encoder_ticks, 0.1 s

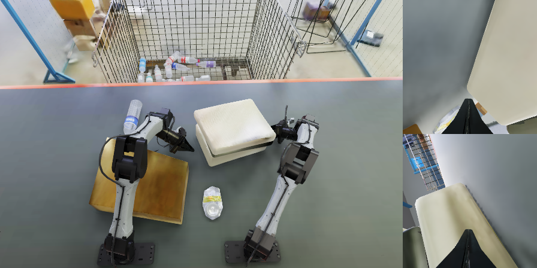R joints -31 158 136 -63 -69 21, 530 -367 45, 51 78 -36, -42 -13 -90, 0. L joints -13 140 111 -64 53 -30, 416 -5 47, -21 -78 -59, 41 -62 67, 0. Camera -105 -38 930, 57 -1 -82, -2 -100 0
1693,3847,3593,1329,1261,2290,0,1896,3641,3316,1321,2654,1702,0

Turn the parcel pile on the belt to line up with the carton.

1698,3831,3566,1346,1264,2299,0,1889,3648,3332,1322,2654,1690,0
